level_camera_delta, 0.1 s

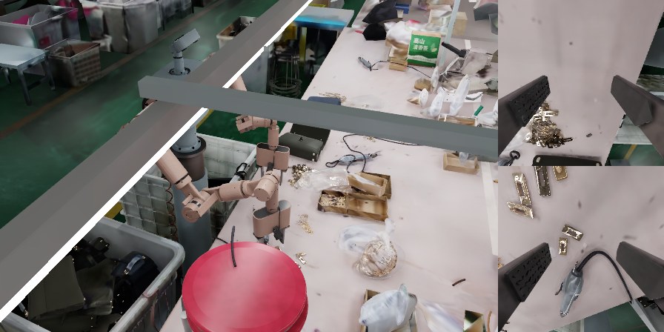R 89 1215 1240, 3 100 4, -87 5 -49, 82. L 107 1225 1672, 0 100 0, -95 0 31, 82. Camera 1286, 0 56 83, 100 0 0

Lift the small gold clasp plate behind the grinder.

R524519527498516504500 L500500500500500500500
